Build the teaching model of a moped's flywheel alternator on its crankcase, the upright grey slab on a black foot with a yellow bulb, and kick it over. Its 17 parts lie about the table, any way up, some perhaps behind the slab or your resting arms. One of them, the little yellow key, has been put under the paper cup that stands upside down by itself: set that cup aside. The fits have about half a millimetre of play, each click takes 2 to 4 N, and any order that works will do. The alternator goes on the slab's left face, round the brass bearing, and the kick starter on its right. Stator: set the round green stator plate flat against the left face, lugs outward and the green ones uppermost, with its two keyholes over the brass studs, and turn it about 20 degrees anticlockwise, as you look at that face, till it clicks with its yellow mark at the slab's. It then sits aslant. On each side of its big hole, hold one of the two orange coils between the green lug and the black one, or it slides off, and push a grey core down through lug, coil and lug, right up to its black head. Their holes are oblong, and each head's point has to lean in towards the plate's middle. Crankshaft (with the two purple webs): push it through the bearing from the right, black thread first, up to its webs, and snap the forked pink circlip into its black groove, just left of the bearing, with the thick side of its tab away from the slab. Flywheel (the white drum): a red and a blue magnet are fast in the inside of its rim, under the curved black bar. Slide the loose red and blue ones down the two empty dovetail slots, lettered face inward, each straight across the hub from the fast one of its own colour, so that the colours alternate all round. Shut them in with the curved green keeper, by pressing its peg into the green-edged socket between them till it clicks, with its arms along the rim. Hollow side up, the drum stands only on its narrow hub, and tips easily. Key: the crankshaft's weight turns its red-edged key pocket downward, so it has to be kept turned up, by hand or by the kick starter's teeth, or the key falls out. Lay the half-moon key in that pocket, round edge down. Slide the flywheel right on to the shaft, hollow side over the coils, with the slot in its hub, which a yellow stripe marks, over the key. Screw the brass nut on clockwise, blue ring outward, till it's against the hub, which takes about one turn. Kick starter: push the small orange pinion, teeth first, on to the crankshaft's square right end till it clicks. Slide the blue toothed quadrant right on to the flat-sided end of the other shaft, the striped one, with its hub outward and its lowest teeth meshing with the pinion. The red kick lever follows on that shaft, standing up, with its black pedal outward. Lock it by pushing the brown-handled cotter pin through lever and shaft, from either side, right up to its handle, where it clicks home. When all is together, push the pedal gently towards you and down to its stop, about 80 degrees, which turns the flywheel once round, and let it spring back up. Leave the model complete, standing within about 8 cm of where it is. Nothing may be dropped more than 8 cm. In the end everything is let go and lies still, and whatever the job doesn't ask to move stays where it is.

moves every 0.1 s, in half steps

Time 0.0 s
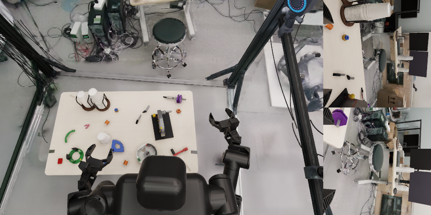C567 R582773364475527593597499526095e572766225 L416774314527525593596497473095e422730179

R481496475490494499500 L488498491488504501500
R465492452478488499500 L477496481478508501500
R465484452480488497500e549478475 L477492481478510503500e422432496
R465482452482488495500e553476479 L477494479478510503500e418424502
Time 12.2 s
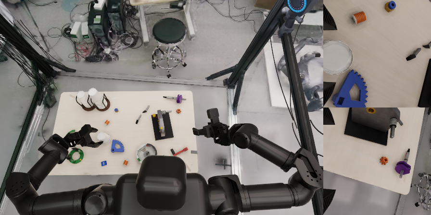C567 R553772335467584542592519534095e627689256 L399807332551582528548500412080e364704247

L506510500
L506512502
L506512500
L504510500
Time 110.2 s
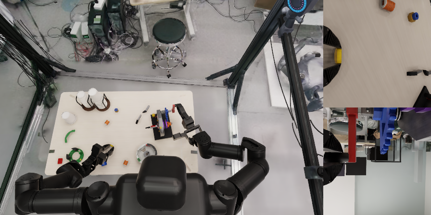C567 R525778373460500592499400500017e607731281 L413822317536571560586500449025e364705248

L500508500
L500506500
L500504500
hold
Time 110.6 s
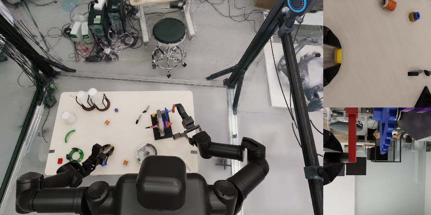C567 R525778373460500592499400500017e607731281 L412823317536571560586500449025e364706248

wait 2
L500500500500500500516
L500500500500500500516
L500500500500500500514
L500500500500500500507
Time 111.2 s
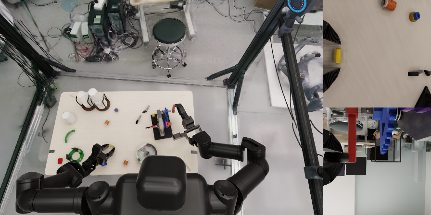C567 R525778373460500592499400500017e607731281 L412823317536571560586500449038e364706248

hold
hold
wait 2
L494490492
L489478481
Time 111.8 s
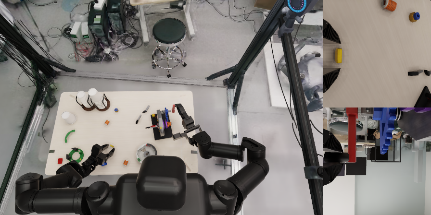C567 R525778373460500592499400500017e607731281 L412822316536571560586500449040e364705247

L499468484498504498500
L512462493498508494500
L535462520500512492500
L550468535501514490500
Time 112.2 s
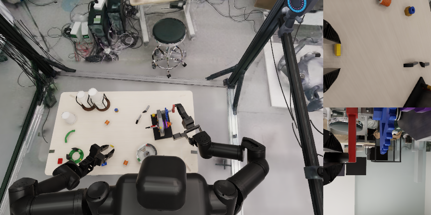C567 R525778373460500592499400500017e607731281 L415816315542571556582496444040e364701243

L556470539501514488500
L554474537501514490500
L556476541501514490500
L562472545501516488500
